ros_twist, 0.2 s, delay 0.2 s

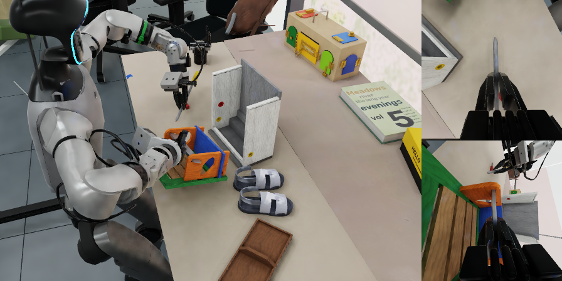R 238 -43 118, 42 79 -46, 43 28 86, 6. L 272 191 54, -1 -40 -92, -87 45 -18, 8. Camera 159 -756 767, 16 73 -67, 98 -21 0

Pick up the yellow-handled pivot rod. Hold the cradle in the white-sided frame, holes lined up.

right_twist: {linear: {x: 0.062, y: 0.089, z: -0.053}, angular: {x: 0.39, y: -0.32, z: 0.00}}
right_gripper: {position: 0.000}
left_twist: {linear: {x: 0.053, y: 0.007, z: 0.010}, angular: {x: -0.08, y: -0.35, z: 0.57}}
left_gripper: {position: 0.000}
